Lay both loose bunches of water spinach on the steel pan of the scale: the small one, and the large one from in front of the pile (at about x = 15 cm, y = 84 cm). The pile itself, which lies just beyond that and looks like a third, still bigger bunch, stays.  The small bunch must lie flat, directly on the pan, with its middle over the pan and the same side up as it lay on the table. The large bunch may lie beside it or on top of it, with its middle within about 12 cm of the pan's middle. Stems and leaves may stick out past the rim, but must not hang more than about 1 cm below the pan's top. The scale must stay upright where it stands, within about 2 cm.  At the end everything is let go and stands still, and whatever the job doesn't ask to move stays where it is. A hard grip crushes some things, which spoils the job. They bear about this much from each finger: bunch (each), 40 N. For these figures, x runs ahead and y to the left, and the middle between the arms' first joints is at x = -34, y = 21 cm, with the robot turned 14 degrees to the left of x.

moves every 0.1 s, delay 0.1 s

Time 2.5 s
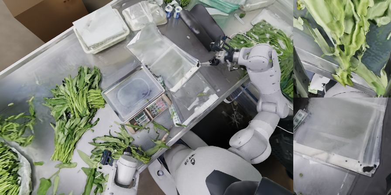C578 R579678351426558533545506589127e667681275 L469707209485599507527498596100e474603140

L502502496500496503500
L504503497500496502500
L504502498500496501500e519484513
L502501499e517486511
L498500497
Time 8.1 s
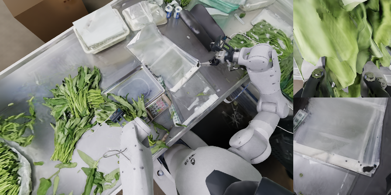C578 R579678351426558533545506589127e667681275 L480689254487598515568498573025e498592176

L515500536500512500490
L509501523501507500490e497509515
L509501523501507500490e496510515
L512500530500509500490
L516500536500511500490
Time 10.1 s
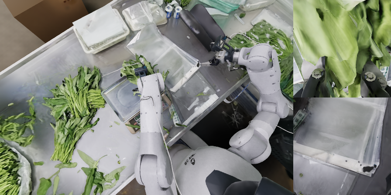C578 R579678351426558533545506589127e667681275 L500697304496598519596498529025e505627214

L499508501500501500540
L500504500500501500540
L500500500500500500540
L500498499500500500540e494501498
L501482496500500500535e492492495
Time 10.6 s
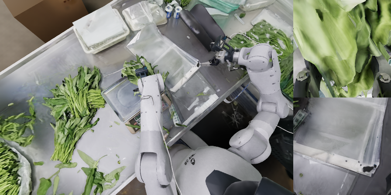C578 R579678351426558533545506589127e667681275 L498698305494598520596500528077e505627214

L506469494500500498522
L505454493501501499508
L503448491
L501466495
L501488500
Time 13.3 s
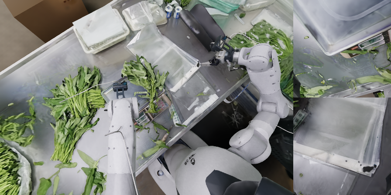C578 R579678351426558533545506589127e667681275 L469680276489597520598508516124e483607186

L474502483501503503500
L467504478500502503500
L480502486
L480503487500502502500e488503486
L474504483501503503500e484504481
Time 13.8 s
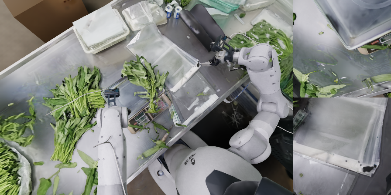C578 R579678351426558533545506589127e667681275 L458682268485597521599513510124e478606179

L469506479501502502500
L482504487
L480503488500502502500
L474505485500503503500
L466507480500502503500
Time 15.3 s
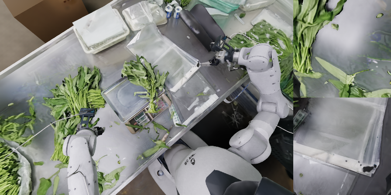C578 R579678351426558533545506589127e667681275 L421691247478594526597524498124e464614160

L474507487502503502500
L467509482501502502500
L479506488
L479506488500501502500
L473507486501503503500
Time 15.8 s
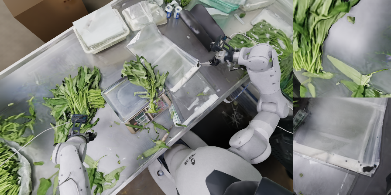C578 R579678351426558533545506589127e667681275 L410693242476593529596527492124e461619155

L467510480501501502500e491516487
L479506486e493512491
L480506489501501501500
L473507488501503503500
L466511481501502503500
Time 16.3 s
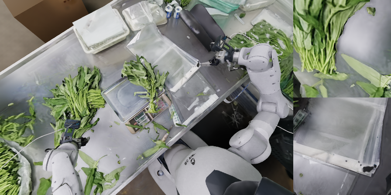C578 R579678351426558533545506589127e667681275 L397697235474591532594531489124e458624152

L479508487
L480509488500500501500
L475512488501502502500
L472514485501502502500e493517499
L479511487e495515499
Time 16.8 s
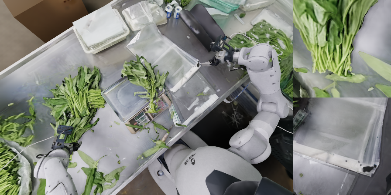C578 R579678351426558533545506589127e667681275 L385702229472590534593534485124e456629152

L485511495501500501500
L488512499
L491513498
L492510499
L493508499500501500500
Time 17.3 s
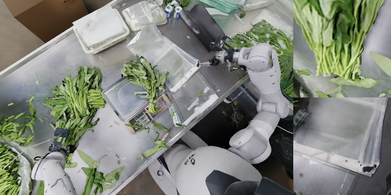C578 R579678351426558533545506589127e667681275 L379707227472589535593535486124e455634154

L495506499
L495505498
L496505499
L496505499
L495505499500500501500
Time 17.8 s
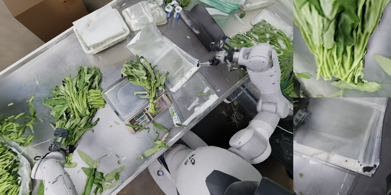C578 R579678351426558533545506589127e667681275 L377710227472589535593535485124e454636155

L496503500
L498501500
hold
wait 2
L496509503
L493518507
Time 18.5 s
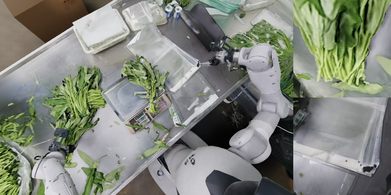C578 R579678351426558533545506589127e667681275 L376712228471589536592536485124e454639158

L492527509499501500500
L490530510
L490528508
L491524506
L493517504
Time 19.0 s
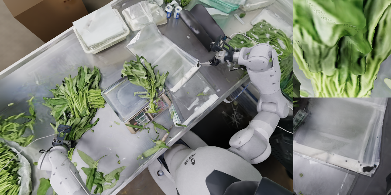C578 R579678351426558533545506589127e667681275 L372724233472589536592536484124e454648168

L496513503
L497506501500500501460
L499503500500500500460
L500501499500500500460
L500500500500500500460
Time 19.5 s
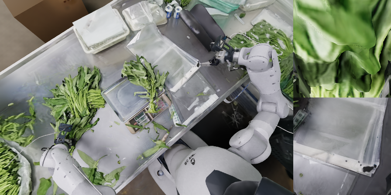C578 R579678351426558533545506589127e667681275 L370728234471589535592536484082e455654173

L500500500500500500460
L500499499500500500460
L501501500500500500460
L501501500500500500460
L501501500500500500460
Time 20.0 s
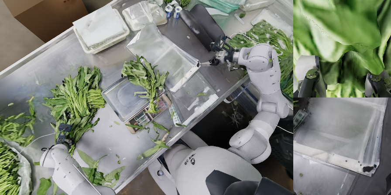C578 R579678351426558533545506589127e667681275 L370727234471589536592537484040e455653172

L501501500500500500460
L501501500500500500460
L502489497
L503478495
L503465494
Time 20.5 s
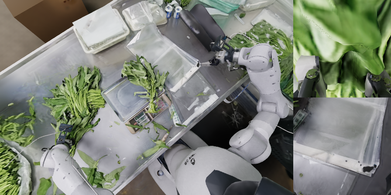C578 R579678351426558533545506589127e667681275 L372725232472590534592535483040e455650170

L502455495
L501468499
L499485502
L499497501
L498496501
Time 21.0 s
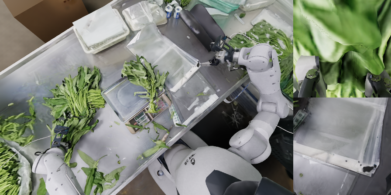C578 R579678351426558533545506589127e667681275 L373715231472589535592536483040e454642164

L498496501
L498496501
L498496501
L499498501
hold
hold
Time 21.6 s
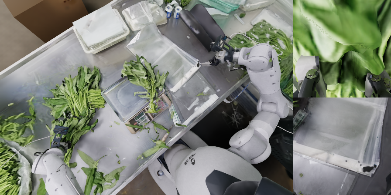C578 R579678351426558533545506589127e667681275 L373714231471589535592536484040e454640162

hold
L502486498
L504474495
L512458497500498500490
L521452499500496500490
L533454510501492500490
L542463516501487500490
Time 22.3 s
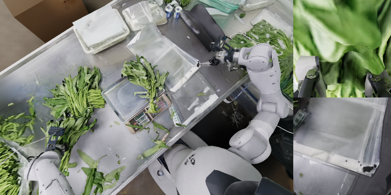C578 R579678351426558533545506589127e667681275 L380695229468589533593536493040e456631155

L543479520500489500490e504488490
L538489520500491500490e502496497
L535496520501492500490
L523498513500496500490
L523498514499495500490
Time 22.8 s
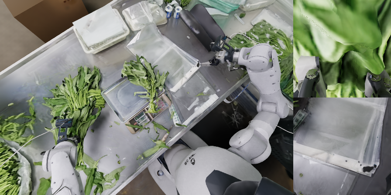C578 R579678351426558533545506589127e667681275 L397689238463589528593536509040e458625153

L526500516499491501490
L534500522500492501490
L522500514500495500490
L521500513499495500490e501502511
L526500515499491500490e502501516
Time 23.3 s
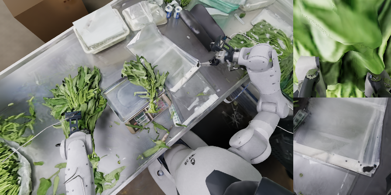C578 R579678351426558533545506589127e667681275 L408689244458588520590537524040e460622159

L535501522500492500490
L523502515500496500490
L521502513499495500490
L525502515499491501490
L533501521500491501490
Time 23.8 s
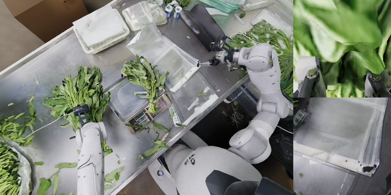C578 R579678351426558533545506589127e667681275 L422689253455588514585537538040e462621168

L521501513500495500490
L520501513499495500490
L525501515499491500490
L534501521499491501490
L520501513500494501490
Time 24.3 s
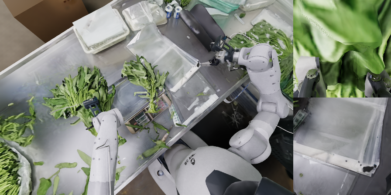C578 R579678351426558533545506589127e667681275 L435689261454588507578537550040e468620179

L519502513500494500490
L524501515500491500490e521495526
L533501521499491501490e528494532
L517498513499494502490
L516500512500494501490
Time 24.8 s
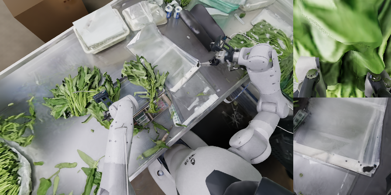C578 R579678351426558533545506589127e667681275 L448689268453588501571537560040e478619192

L523502514500491501490
L531504518499491501490e533501530
L529507519500492501490e534503529
L523506519500493503490
L514505512500495501490
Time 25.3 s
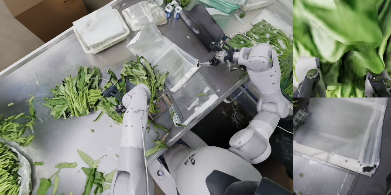C578 R579678351426558533545506589127e667681275 L461691277453588494561537570040e489620203

L510513507
L508518506e513508511
L507520504e513506510
L499515501
L495507499499499502540
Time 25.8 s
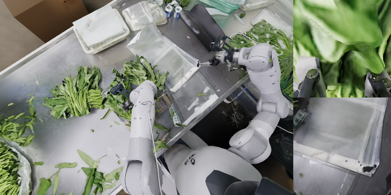C578 R579678351426558533545506589127e667681275 L466698280454588494559536572040e495623208

L499505499499500501540
L499501500500500501540
L501500499499500500540e509495501
L506489500499500500540e515489501
L507478501499501502534
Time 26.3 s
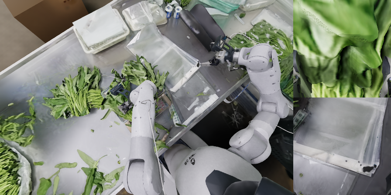C578 R579678351426558533545506589127e667681275 L467697280454588493559537572106e497621208

L514463500501502500518
L519454498502504498506
L515451490504508496500
L508453482505510495500
L502465481504508495500e497465465
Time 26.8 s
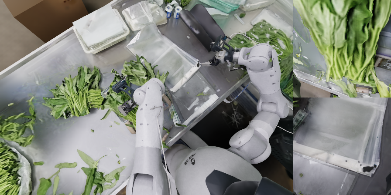C578 R579678351426558533545506589127e667681275 L473675277458591502567530568123e501609201

L502477485502506496500e504475475
L496490489
L496497495
L499503498
L499503499
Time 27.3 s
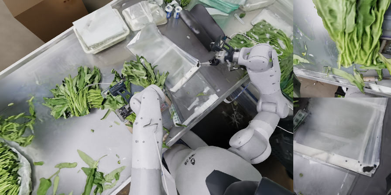C578 R579678351426558533545506589127e667681275 L474668273461592506572526565123e500601192

L499503499
L499503499
L500503499
L500502499
hold
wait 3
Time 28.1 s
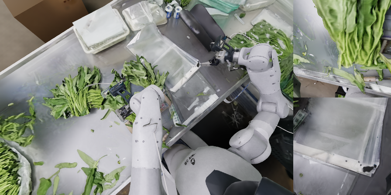C578 R579678351426558533545506589127e667681275 L474669273461592506572526564123e500601192

hold
hold
hold
hold
hold
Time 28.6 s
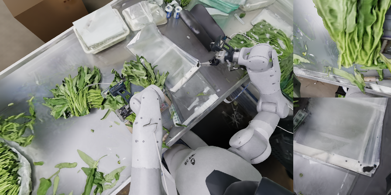C578 R579678351426558533545506589127e667681275 L474669273461592506572526564123e500601192

hold
hold
hold
hold
hold
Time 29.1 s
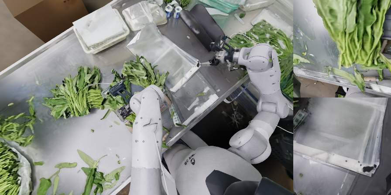C578 R579678351426558533545506589127e667681275 L474669273461592506572526564123e500601192

done
